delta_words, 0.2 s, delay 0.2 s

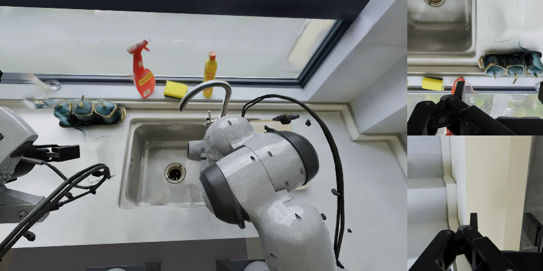R 320 854 348, 96 25 9, -25 97 -2, 60. L -312 469 188, -1 88 48, -100 0 -3, 89. Camera 867, 6 89 45, 100 -7 0

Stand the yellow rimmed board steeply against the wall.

R left 1 down 1 close 54 L open 1
